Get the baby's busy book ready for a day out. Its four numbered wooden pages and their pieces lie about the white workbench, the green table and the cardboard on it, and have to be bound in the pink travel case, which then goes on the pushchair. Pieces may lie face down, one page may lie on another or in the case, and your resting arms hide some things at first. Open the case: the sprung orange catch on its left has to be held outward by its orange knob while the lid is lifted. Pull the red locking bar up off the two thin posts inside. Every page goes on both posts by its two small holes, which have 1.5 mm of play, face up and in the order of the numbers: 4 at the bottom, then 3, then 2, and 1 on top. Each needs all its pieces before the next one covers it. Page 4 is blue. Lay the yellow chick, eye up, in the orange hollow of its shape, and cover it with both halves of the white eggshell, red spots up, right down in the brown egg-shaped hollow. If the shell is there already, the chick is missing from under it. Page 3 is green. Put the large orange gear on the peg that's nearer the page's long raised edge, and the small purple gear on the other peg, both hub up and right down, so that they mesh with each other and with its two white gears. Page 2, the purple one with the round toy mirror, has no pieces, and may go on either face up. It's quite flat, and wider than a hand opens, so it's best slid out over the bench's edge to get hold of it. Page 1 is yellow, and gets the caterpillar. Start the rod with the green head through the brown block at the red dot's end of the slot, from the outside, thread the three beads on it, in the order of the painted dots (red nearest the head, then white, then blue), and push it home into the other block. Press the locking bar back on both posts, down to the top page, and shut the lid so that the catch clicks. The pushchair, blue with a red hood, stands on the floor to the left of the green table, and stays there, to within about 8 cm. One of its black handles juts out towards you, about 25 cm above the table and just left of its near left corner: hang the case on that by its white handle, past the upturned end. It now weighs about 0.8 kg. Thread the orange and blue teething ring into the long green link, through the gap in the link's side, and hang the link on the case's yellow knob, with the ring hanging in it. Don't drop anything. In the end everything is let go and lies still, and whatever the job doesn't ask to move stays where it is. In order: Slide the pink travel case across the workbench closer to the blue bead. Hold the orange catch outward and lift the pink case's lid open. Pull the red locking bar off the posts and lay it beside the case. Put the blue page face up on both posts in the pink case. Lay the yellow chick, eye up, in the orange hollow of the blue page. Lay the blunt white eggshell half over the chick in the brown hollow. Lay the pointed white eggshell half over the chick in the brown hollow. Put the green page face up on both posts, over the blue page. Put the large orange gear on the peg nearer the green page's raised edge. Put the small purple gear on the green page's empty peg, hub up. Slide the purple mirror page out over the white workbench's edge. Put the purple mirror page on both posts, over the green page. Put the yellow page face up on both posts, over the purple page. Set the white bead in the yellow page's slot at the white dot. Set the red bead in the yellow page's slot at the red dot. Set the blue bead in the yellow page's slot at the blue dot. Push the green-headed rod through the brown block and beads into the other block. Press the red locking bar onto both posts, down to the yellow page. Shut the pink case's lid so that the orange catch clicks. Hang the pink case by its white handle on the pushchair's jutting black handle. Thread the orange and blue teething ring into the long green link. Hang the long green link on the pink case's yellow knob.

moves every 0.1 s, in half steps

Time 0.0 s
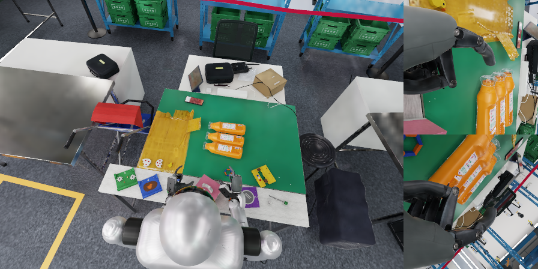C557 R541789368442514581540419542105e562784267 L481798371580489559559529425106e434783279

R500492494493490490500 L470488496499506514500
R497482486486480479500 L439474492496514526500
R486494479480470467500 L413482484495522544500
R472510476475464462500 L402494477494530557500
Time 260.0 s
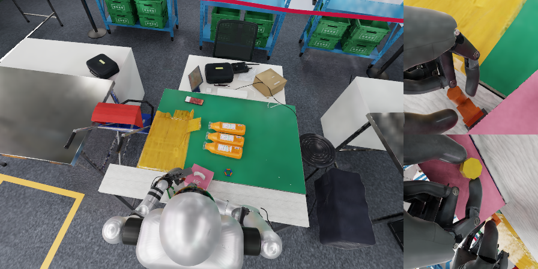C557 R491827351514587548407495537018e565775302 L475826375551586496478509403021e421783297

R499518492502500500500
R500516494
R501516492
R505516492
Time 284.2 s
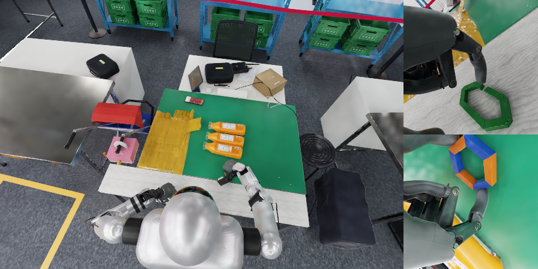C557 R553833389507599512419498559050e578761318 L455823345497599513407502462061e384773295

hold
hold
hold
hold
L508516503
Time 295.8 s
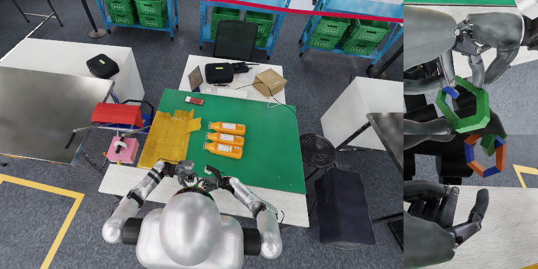C557 R501801350414503449455545577058e585770305 L493782347550519415415494448043e414772321

R508498505
R510500505
R506500504
hold
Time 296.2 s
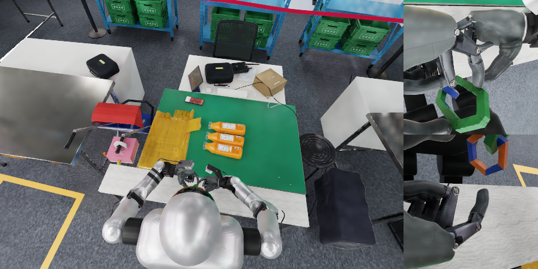C557 R503801351414503449456545577058e586769306 L493782347550519415415494448043e413772320

hold
hold
R529498510504500496500 L462504507500476500490
R557496518510500493500 L425506513502454500490
R593494509527504480500 L401516513500446502490e382512418
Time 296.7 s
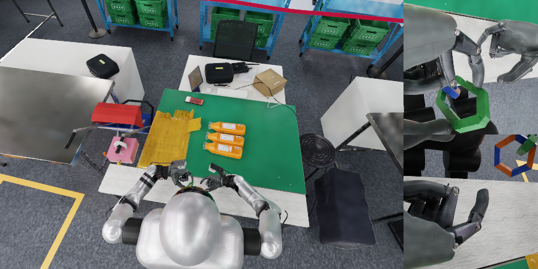C557 R510800352414510449458542580058e592767305 L484782350568519429428496431043e403775312

R610490494540506469500 L405514511500446500490e386498418
R623490487544506465500 L402518509502448502490
R623492485544506465500 L404516509502446502490
R621492485542506465500 L406514509500446500490
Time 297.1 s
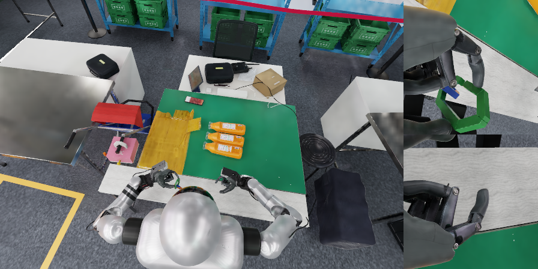C557 R531797351418541460468525591058e609761297 L467783353588520457457498410043e386774296

R621492483542506465500 L406514507500448500490
R621492483544506465500 L406514509500448500490e456478415
R621492481542506465500 L408514509500446500490e466478418
R621492481542506465500 L410514507500448502490
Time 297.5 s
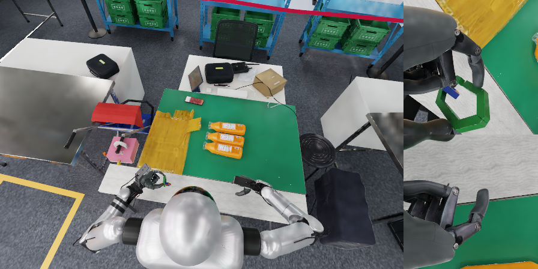C557 R557794348433573485475497597058e626747282 L445785357598519500500500400043e378771277

R621492481542506465500 L410514507500448500490
R619494479542506465500 L411514511500446500490
R619494479541506463500 L413512510500446498490
R571498483520504478500 L413510510502446498490
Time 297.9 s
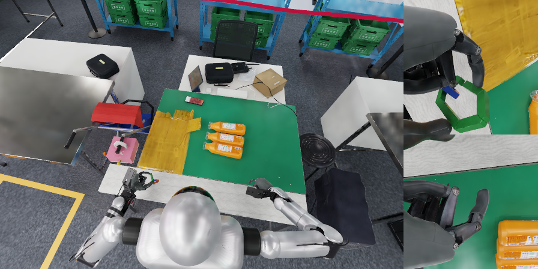C557 R580792345452587512476474594058e633735271 L426786360590519539539501408043e379769264

R523502490502502494500 L411510511502446498490
L413510510502446498490
L413510512502446498490
L413508512502446498490
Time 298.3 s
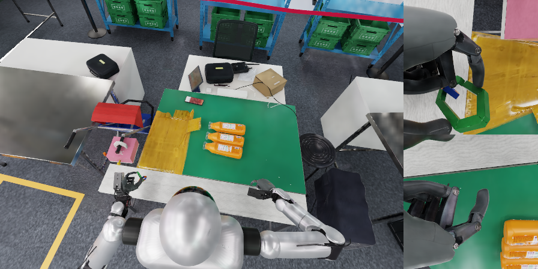C557 R582792345453588512476474594058e634733270 L408788363568517571572503430043e387772257

L411510515500444498490
L411510515502444498490e578536502
L411508517504446498490e589540516
L411510517502444496490
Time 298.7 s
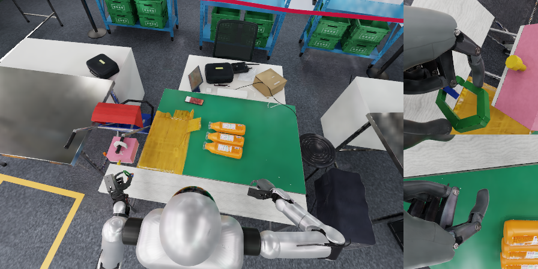C557 R582792345453588512476474594058e634733270 L389790366535516592593503464043e401778259

L411508517502444496490
L430506529504456498490e565530563
L449504542504466498490e564526576
L476504528502482496490
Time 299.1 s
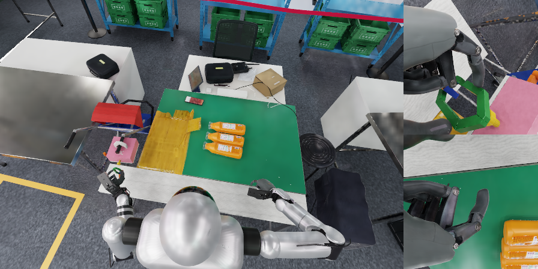C557 R581792345453588512476474594058e634733270 L376791371508514599600503492043e411783269

L495500510
L498504500
L498504498
L498504498
